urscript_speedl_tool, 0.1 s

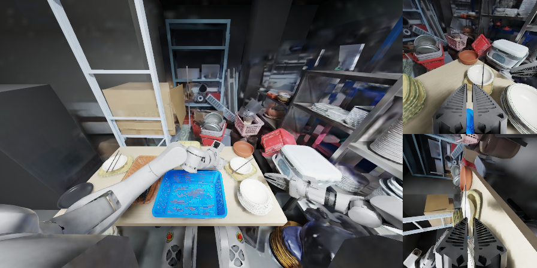R 399 589 430, -63 35 69, 23 94 -27, 14. L 140 518 490, 51 64 57, 76 -2 -65, 15. Base. Camera 683, 0 55 84, 100 0 0

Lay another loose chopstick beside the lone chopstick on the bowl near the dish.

speedl(in_tool([0.000, 0.000, 0.000, 0.00, 0.00, 0.00]), a=5) # right
rq_move(220) # right
speedl(in_tool([-0.077, -0.109, -0.085, 0.20, -0.08, -0.15]), a=5) # left
rq_move(222) # left
set_base([0.000, 0.000, 0.00])
